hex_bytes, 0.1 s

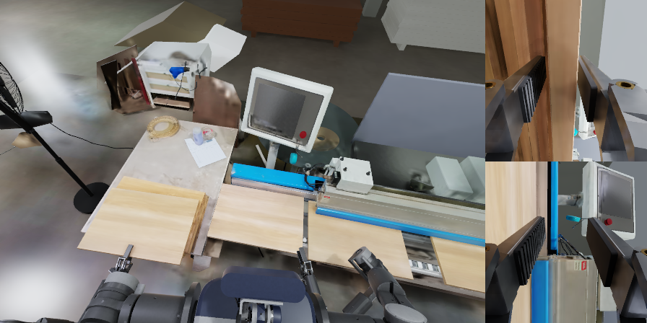R 304 1132 368, -16 -1 99, 0 -100 -1, 39. L -516 1174 389, 14 1 99, -1 -100 1, 28. Camera 1288, 2 78 63, 100 -2 0

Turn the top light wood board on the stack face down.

80080080080080080074D8078008008038037F3FFF
